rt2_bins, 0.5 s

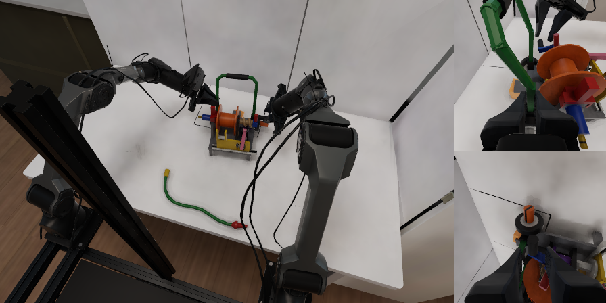R 476 -146 117, 24 47 -85, -93 -13 -34, 31. L 486 38 125, 12 -87 -48, -99 -13 -1, 10. Camera -159 -195 799, 55 16 -82, 29 -96 0

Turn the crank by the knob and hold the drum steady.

0 130 133 118 128 128 128 172 128 128 128 128 128 128 255
